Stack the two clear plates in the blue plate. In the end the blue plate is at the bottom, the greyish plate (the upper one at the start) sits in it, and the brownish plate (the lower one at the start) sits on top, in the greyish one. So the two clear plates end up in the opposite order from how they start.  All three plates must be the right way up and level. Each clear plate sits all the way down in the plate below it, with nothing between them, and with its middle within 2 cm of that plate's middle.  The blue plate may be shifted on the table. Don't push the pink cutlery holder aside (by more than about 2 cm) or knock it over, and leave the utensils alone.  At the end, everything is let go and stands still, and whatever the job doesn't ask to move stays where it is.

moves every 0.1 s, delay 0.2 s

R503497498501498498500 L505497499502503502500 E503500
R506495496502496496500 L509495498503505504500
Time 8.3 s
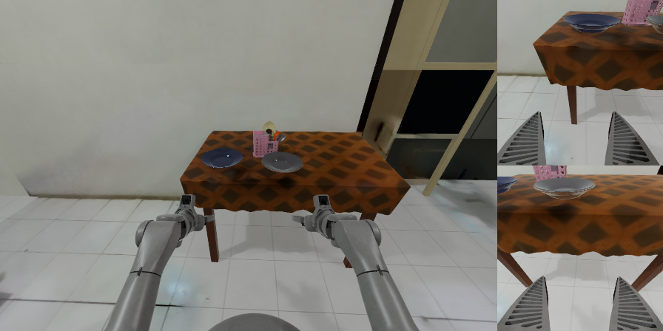C531 R560659408497562579600503501119e550602259 L443659409498565576600501501119e433602260 E500530

R511492491503493492488 L517492496506509507490
R516489487504490489488 L522488495509513509491
R522486483506487486482 L529486492511517512486
R526485480507486484488 L532485491513519515490
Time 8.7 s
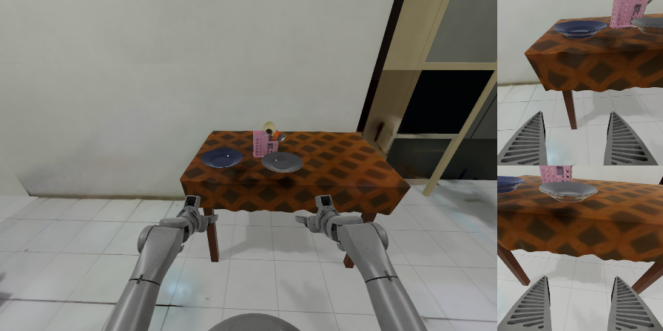C531 R563655406495559581599494510106e558603254 L451655408503559581599509489109e429602256 E500530

R527486478507485482481 L535484490513520516485
R525486478506484482488 L535485490513520515490
R525487478506484482482 L536484491514521515485
R528486479507485483489 L536485491513521515490
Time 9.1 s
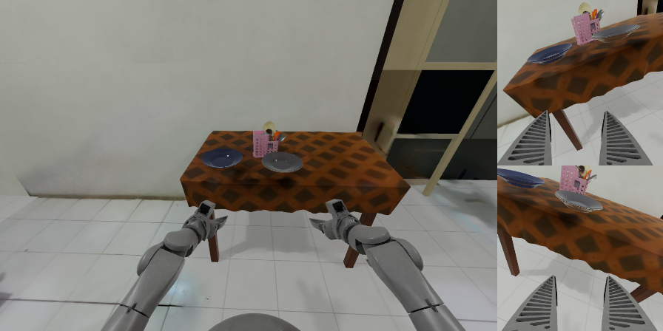C531 R572649398490552585591470528079e574603241 L466648405516544588589532467088e420600251 E500530

R526487478507484483482 L536487491513521516486
R526487477507484482488 L537486491514521516491
R525490477506484483482 L536485492514521515485
R524492477506484483489 L536485493513521515490
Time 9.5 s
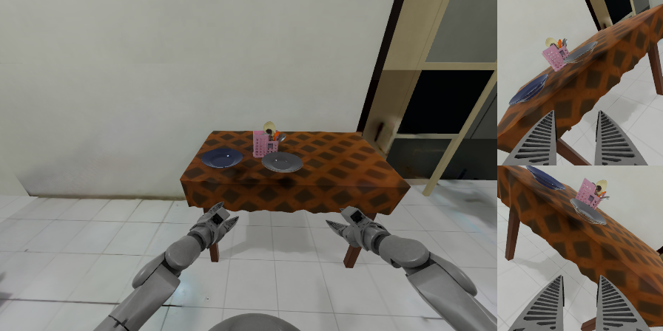C531 R583642390484545588574446541054e591597229 L483642401534533588567557453068e412595253 E500530

R524492477506485483482 L536485494514520515486
R524492477506485483488 L537484494514520515491
R524492478506485483482 L536485494514520515485
R524492478506484483488 L536485494514521515490
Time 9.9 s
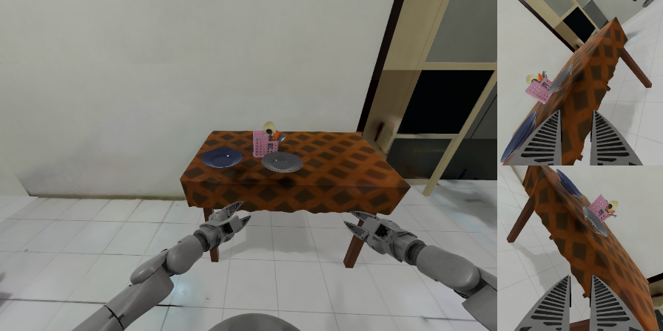C531 R592637382475541588550428548028e603588222 L499637397553526581539577450048e406590260 E500530

R524492478506484483490 L536485494514521515492
R524492478506485483500 L536484495514521515500
R524492479506485483500 L536485495514520515500
R524492479506485484500 L536485496514520515500
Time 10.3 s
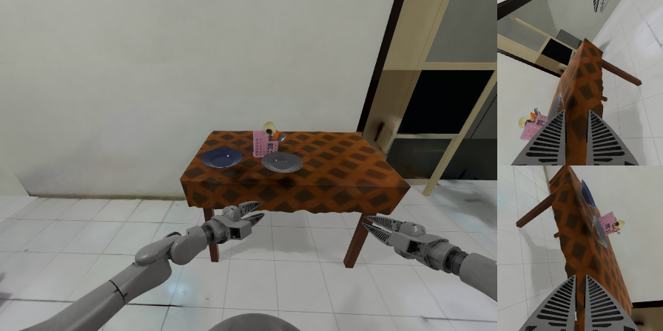C531 R603633374466540585520414548012e612579221 L515632393570524567507591459035e405585272 E500530

R524491480506485484500 L537486495514521514500
R524491480506484484500 L537485496515521514500
R524491480507484484500 L538484496515520514500
R526489482507485484500 L539483496515520514500
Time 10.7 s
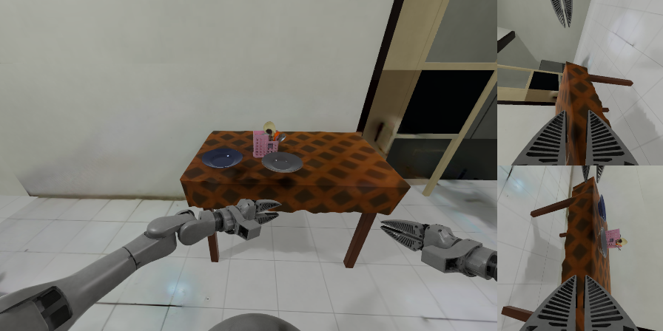C531 R615632369457541580489409541012e622573229 L532631392582530550478595479035e410579289 E500530

R523488485507487486500 L536484497513519513500
R521488488506488487500 L532485498512517511500
R516491491504491490500 L525487499509513509500
R513492494504493492500 L521489498507510507500
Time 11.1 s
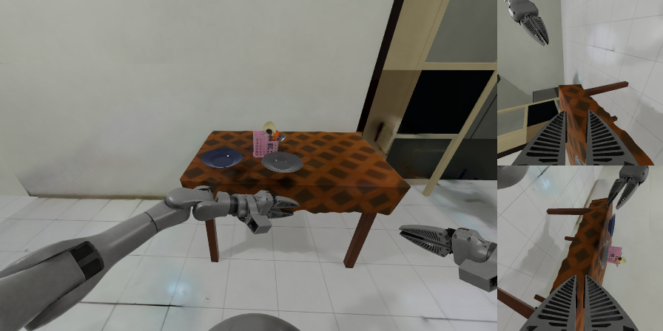C531 R624630361450544575463411528012e626568235 L546628389586538533458591505035e417571303 E500530

R508495495503495495500 L513494499505507505500
R507497497501497496500 L509496499503505503500
R503500498 L504498500502502501500
Re498505502 L502499500
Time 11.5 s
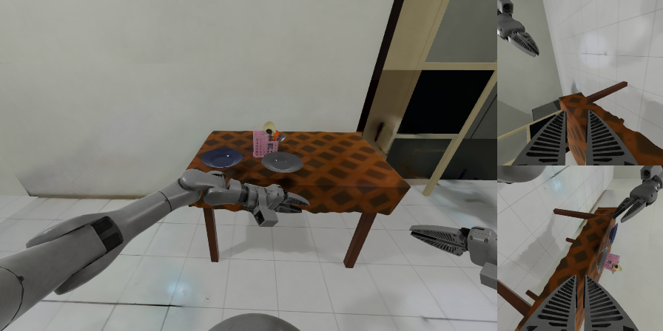C531 R628627360448545573454414521012e628565238 L552625389587542527453587515035e422566309 E500530

Re498506502
R499498501
hold
hold
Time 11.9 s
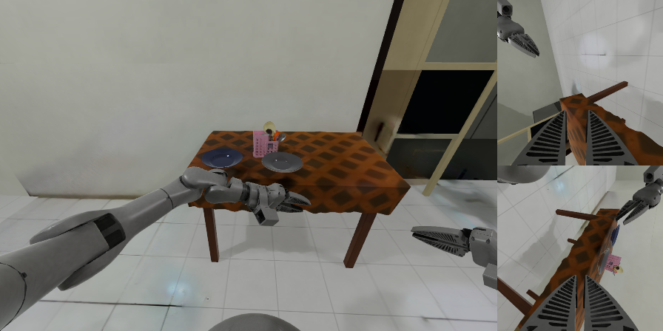C531 R626626355449546573454414522012e624564234 L551624385587542526453587517035e420564307 E500530

B505498504
B509496508
B514494511
B517492513
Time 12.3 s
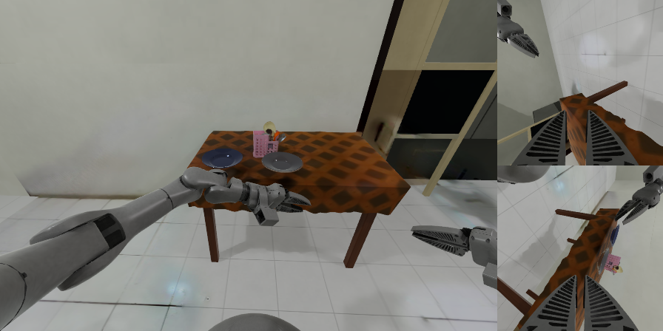C531 R626626356449546573453414521012e625564235 L550624385587542526453587517035e420564307 E500530

B519490514
B520490514
B520489514
B520489514
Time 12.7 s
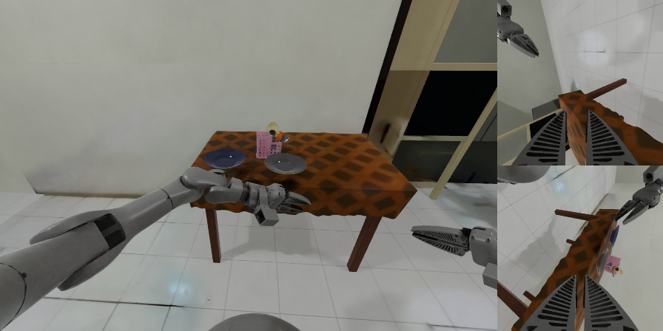C530 R627625361448546572453414521012e627563240 L552623390587542527453587516035e421563311 E500530

B520489514
B520490514
B520490514
B520490514
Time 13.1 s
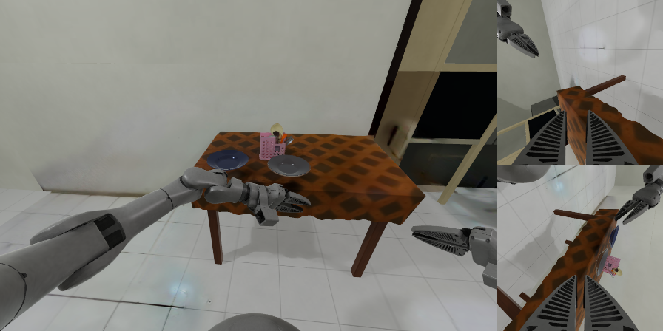C531 R630631358448546572453414521012e630568237 L555628387587542527453587516035e424568308 E500530

B520489514
B520489514
B520489514
B520489514
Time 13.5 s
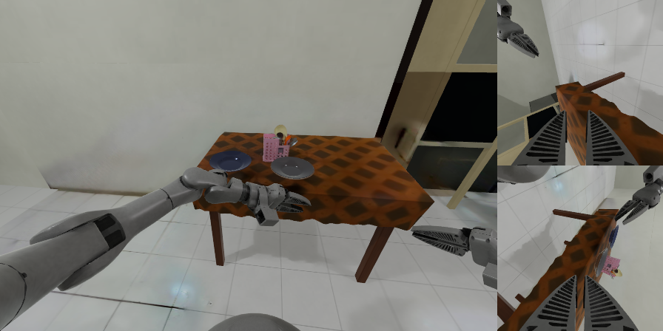C529 R627623364448546572453414521012e627560243 L551620393586542527453587516035e421561313 E500530

B520489514
B520489514
B520489514
B520489514
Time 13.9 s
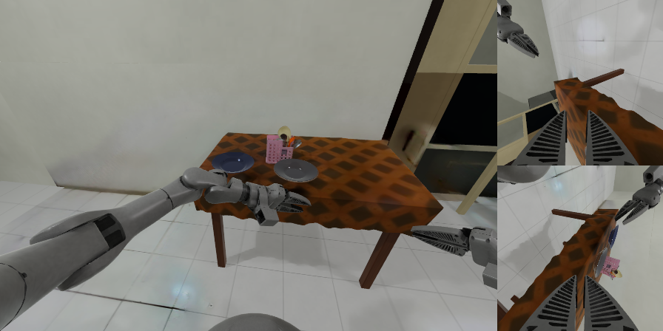C530 R628624361448546572453414520012e629562240 L552622389586542528453587516035e423562309 E500530

B520490514
B520490514
B520490514
B519489514
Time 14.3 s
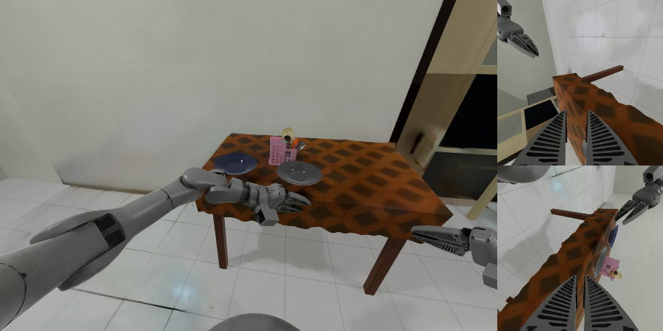C531 R628627361448546572453414521012e628564239 L552624389586542527453587516035e422565310 E500530

B519489514
B519489514
B519489514
B520489514
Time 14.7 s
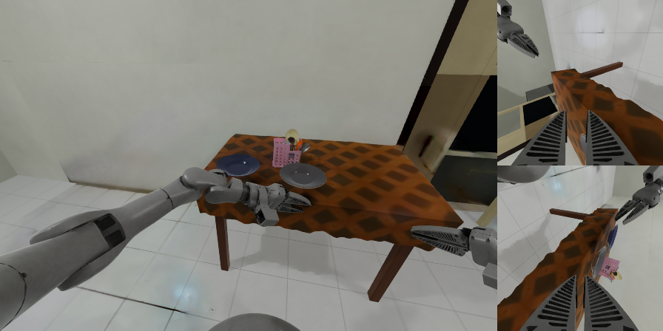C530 R627627360447546572453414520012e628565239 L551625388586542528453587516035e422565308 E500530

B520489514
B520489514
B520489514
B520489514
